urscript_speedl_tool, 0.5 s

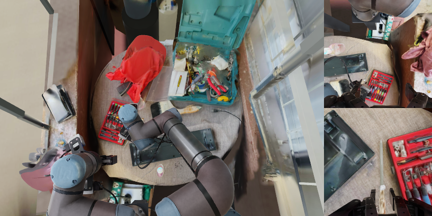R -133 1203 239, 1 100 0, -86 0 52, 30. L -232 887 61, -1 98 18, -100 0 -5, 87. Camera 1223, 0 96 28, 100 -1 0

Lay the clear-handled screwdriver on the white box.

speedl(in_tool([0.000, 0.000, 0.001, 0.00, 0.00, 0.00]), a=5) # right
rq_move(167) # right
speedl(in_tool([0.000, 0.000, 0.000, 0.00, 0.00, 0.00]), a=5) # left
rq_move(1) # left
